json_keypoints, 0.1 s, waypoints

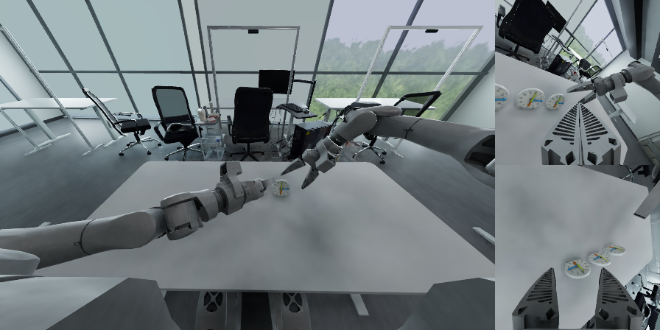R 382 -186 125, 8 48 -88, 23 84 48, 110. L 283 -69 212, 64 -70 -31, -36 -64 68, 0. Base. Camera -115 25 576, 81 0 -59, 0 -100 0
{"right": {"points": [372.9, -243.0, 229.9, 366.8, -240.9, 93.5, 397.4, -130.7, 156.2]}, "left": {"points": [206.2, 15.2, 249.0, 279.8, -75.1, 218.5, 287.1, -62.3, 204.9]}, "base": [0.0, 0.0, 0.000]}

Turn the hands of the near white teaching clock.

{"done": true}
